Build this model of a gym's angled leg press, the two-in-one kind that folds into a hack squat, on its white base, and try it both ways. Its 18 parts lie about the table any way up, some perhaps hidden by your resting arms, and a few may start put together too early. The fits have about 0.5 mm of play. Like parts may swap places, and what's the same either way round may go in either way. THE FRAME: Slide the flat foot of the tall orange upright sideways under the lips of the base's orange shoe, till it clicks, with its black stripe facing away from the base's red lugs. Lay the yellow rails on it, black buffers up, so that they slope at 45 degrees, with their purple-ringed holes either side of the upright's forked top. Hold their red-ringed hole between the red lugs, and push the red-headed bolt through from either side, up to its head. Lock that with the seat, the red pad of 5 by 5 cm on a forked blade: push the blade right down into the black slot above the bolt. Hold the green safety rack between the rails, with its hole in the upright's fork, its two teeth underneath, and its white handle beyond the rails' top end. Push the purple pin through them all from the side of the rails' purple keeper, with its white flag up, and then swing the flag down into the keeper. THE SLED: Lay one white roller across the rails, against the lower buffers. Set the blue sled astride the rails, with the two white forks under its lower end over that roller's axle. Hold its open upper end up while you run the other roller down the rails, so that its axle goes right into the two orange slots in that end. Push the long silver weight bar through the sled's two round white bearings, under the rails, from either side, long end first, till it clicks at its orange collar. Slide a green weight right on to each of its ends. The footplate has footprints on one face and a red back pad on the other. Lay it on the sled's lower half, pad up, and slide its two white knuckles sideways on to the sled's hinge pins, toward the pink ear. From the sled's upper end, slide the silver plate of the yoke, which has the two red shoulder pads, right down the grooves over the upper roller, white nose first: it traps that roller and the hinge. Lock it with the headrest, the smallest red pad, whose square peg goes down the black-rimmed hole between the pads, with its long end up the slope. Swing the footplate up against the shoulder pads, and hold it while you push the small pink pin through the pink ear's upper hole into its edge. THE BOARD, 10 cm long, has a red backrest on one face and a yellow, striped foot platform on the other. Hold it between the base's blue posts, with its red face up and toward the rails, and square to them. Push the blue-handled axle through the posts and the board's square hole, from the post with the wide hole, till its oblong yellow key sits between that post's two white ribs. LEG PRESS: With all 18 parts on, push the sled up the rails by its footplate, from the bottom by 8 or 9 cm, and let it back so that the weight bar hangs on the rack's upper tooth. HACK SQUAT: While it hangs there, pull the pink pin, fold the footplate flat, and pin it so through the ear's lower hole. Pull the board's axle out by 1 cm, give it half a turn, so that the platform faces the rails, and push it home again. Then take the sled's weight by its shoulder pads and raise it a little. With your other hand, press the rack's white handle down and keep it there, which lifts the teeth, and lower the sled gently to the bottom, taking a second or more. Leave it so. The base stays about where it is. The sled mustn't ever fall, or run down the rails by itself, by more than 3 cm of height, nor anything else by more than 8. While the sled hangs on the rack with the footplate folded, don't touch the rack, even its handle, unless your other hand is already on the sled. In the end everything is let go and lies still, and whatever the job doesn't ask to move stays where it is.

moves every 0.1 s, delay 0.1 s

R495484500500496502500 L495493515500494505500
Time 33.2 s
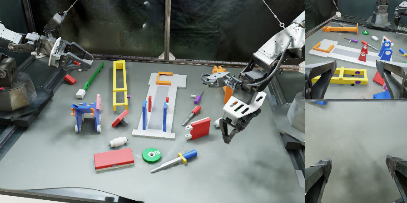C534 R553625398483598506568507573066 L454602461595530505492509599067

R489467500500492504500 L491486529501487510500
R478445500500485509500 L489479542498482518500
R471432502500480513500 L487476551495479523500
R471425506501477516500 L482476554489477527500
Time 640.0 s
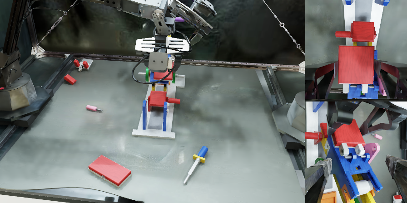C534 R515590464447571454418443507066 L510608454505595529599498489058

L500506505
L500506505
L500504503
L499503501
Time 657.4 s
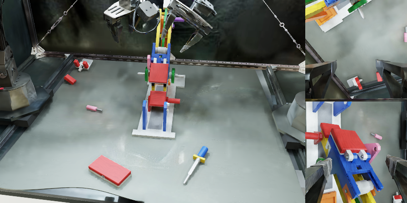C534 R515590464447571454418443507066 L476593488496598518554486583066

L458532556498450491500
L454533552498450491500
L450534549498449491500
L446535544498447491500
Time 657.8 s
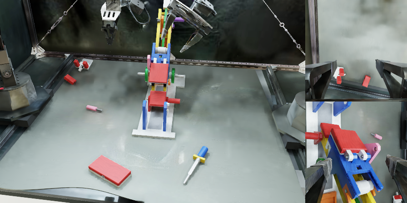C534 R515590464447571454418443507066 L462602508499599515493485599066

L443535541499446491500
L441535534499447491500
L439534530499447491500
L445530522499454492500
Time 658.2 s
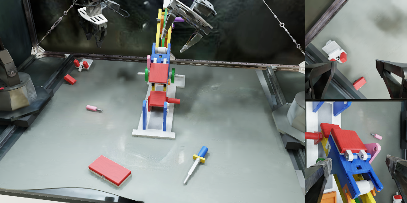C534 R515590464447571454418443507066 L442613522502599515431491572066

L451527515499461494500
L469526507499475496500
L481526503499486498500
L491519500499493500500
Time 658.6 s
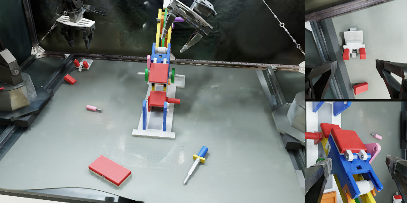C534 R515590464447571454418443507066 L428620528504599516407498537066

L495514499498497501500
L495511498498498502500
L494511498497499502500
L495510498497499502500
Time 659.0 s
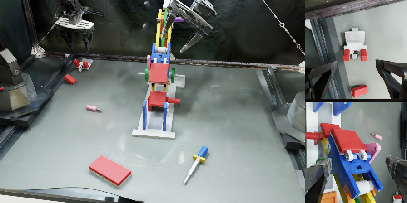C534 R515590464447571454418443507066 L428622528505598517406499534066

L495511498497499502500
L495510498498499502500
L495510498498499502500
L495510498498499502500
L495510498497499502500
L496510498497499501500
L496509499
L495509499498499502500
L495509500
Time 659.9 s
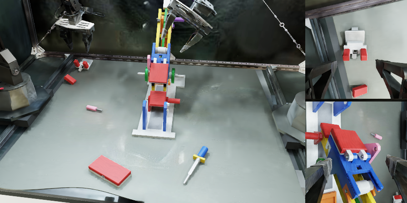C534 R515590464447571454418443507066 L428622528505598517406499534066

L495509499
L496509499
L496509499
L496509498498499501500
L496509498498499501500
L496510498497499502500
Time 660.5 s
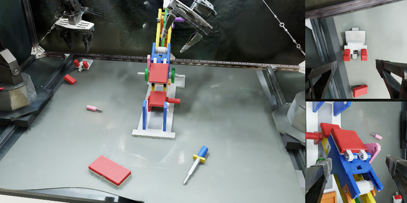C534 R515590464447571454418443507066 L428622528505598517406499534066

L495509499498499502500
L495509499498499502500
L496509499498499501500
L496509499
L496509499498499502500
L495509498497499502500
L496509498497499502500
L496509499498499502500
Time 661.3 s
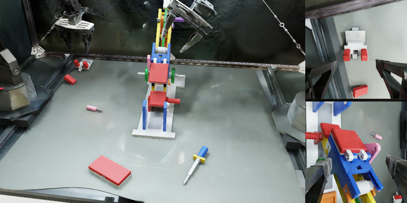C534 R515590464447571454418443507066 L427622528505598517406498534066

L496509499
L496509499
L496509498497499501500
L496512499498499501500
L496515499498499502500
L495516499498499502500
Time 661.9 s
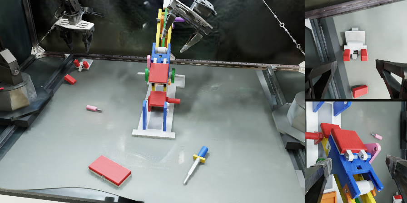C534 R515590464447571454418443507066 L428622528505598517406499534066

L495517498497499502500
L495518497497499502500
L495517498497498502500
L495517498498498502500
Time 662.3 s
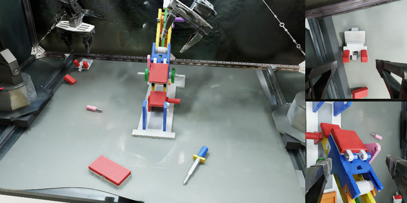C534 R515590464447571454418443507066 L428625528505598517406499534066

L494518498497499502500
L495517498497499502500
L494517497497499502500
L494518497498499502500
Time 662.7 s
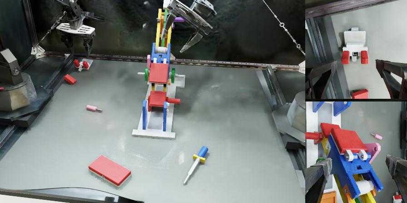C534 R515590464447571454418443507066 L428627528505598517406499534066

L495517497498499502500
L494517498497499502500
L494518497497499502500
L494517497497499502500
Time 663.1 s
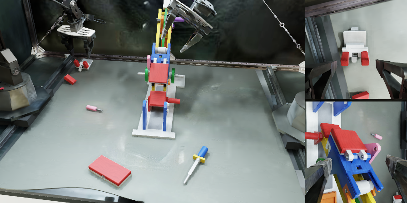C534 R515590464447571454418443507066 L428629528505598517406498534066

L494517497497499502500
L494518497497498502500
L494517497498498502500
L494517497498499502500
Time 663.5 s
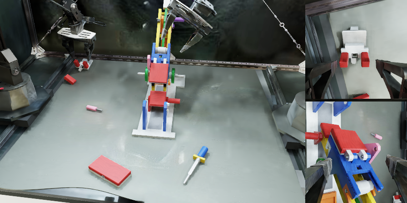C534 R515590464447571454418443507066 L428632528505598517406498534066

L494517496497499502500
L494515496497499502500
L494513496497499502500
L494511496497499502500
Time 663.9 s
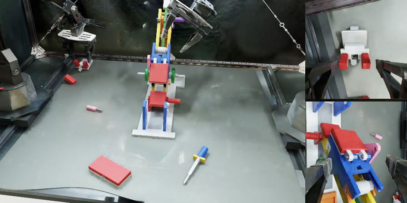C534 R515590464447571454418443507066 L428634529505598517406498534066

L494511497498499502500
L494510496498499502500
L494511496497499502500
L494510496497499502500
L494510496497499502500
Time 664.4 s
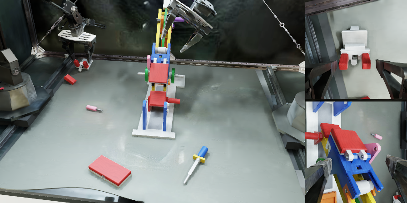C534 R515590464447571454418443507066 L428634529504598517406498534066

L494510497497499502500
L495510496497499501500
L495510497498499501500
L494510497498499502500
L494509497497499502500
L494510496497499502500
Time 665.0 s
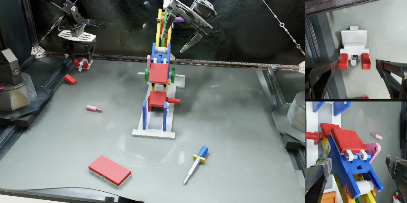C534 R515590464447571454418443507066 L428634528505598517406498534066

L494509497497499502500
L494509498
L494509497498499502500
L494509498
L495509498
L495509497497499501500
L495509497497499501500
L494509497498499502500
L494509498498499502500
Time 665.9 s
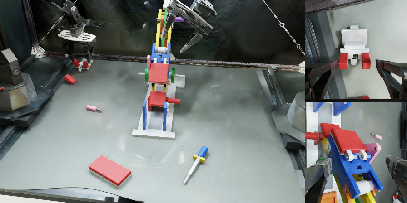C534 R515590464447571454418443507066 L428634528504598517406498534066

L495509497498499502500
L495509497498499501500
L495509497498499501500
L493509496498499501500
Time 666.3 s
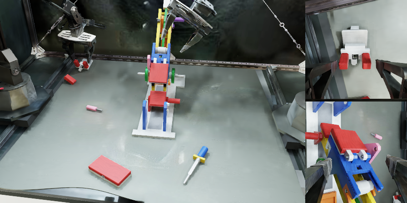C534 R515590464447571454418443507066 L428634528504598517406498534066

L490509494497499502500
L491508495
L492507496
L494507497
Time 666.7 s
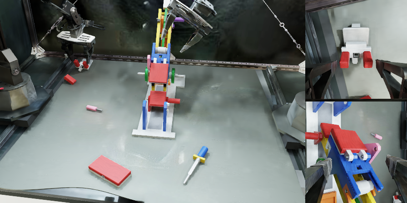C534 R515590464447571454418443507066 L427635528504599516406498534066

L494506497
L495506497
L496505498
L496505498
L496505498
L496505498
L496505498
L496505498
L496505498
L497505498
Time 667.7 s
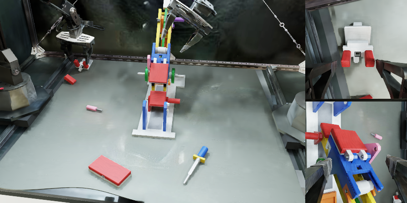C534 R515590464447571454418443507066 L426635527503599516406498533066

L498505498
L500503499
L500503500
L500502500
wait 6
